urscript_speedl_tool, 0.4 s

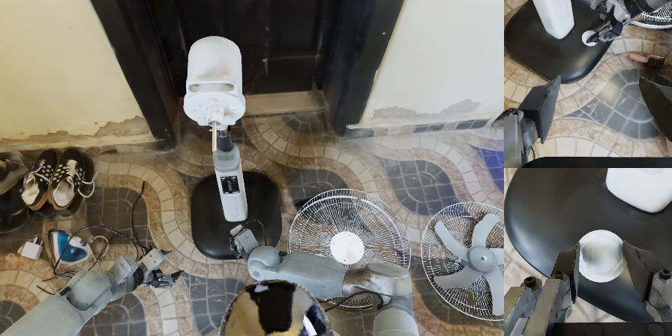R -84 1465 412, -32 82 48, 83 0 56, 38. L -246 1217 274, 50 77 40, 63 0 -78, 69. Camera 1564, -2 91 43, 100 2 0

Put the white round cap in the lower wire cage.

speedl(in_tool([-0.030, 0.091, -0.029, 0.00, 0.00, 0.00]), a=5) # right
rq_move(255) # right
speedl(in_tool([0.000, 0.000, 0.000, 0.00, 0.00, 0.00]), a=5) # left
rq_move(63) # left
